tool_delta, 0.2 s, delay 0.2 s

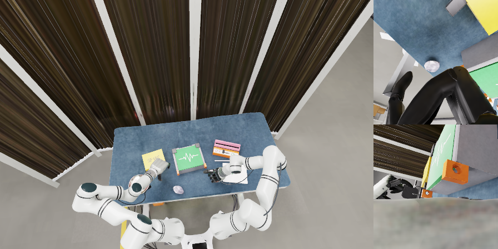R 78 1213 432, -91 15 38, 25 94 21, 18, tips -16 98 106, -35 116 133, -30 86 77, -42 85 60, -61 80 54. L -168 1165 410, 29 93 -24, 45 9 89, 80, tips 15 79 129, 33 146 144, 31 83 84, 45 84 68, 61 80 58. Camera 1296, -2 83 55, 100 3 0

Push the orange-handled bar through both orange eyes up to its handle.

R529519456491478476511t500500500i500502501m500500500 L460487550500483523506t500500500i500500500l500500500
